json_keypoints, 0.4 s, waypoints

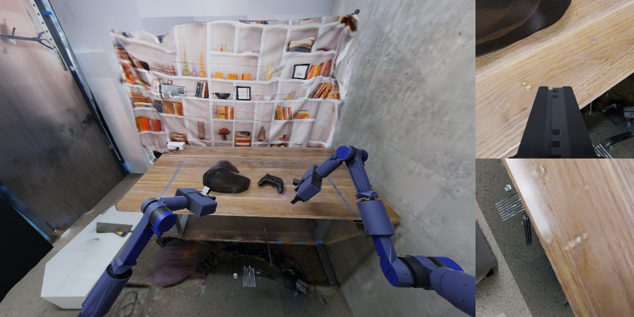R 648 -263 129, 18 37 -91, 89 -46 -1, 82. L 617 118 139, 65 -49 -58, -60 -80 1, 0. Base. Camera 129 -1 661, 84 1 -54, 1 -100 -1
{"right": {"points": [625.4, -307.0, 238.0, 602.5, -239.5, 128.9, 692.6, -286.9, 128.2]}, "left": {"points": [539.2, 177.1, 208.0, 611.2, 109.7, 138.9, 623.2, 125.7, 138.7]}, "base": [0.0, 0.0, 0.000]}

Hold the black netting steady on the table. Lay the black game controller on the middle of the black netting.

{"right": {"points": [625.2, -306.8, 238.2, 602.6, -239.4, 129.0, 692.7, -286.8, 128.5]}, "left": {"points": [539.0, 177.1, 207.9, 611.0, 109.7, 138.8, 623.0, 125.7, 138.6]}, "base": [18.9, 3.3, 0.000]}
